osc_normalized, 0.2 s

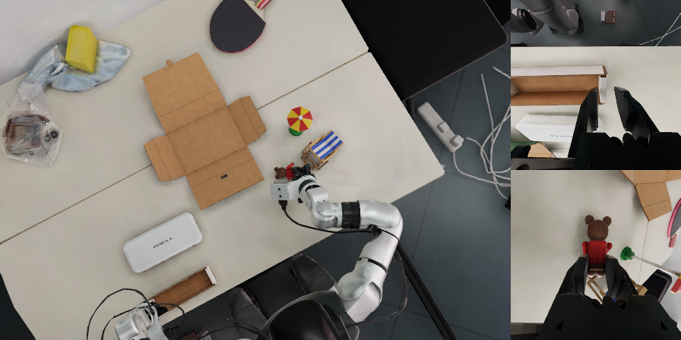R 318 -188 45, 53 -4 -85, 80 -31 51, 22. L 198 319 41, 3 2 -100, -1 100 2, 23. Camera 223 -8 1354, 12 -7 -99, -50 -87 0

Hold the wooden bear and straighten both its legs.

[-0.013, 0.034, 0.082, 0.007, -0.116, 0.096, 0.77, 0.024, -0.028, 0.125, -0.055, 0.066, 0.194, 0.41]
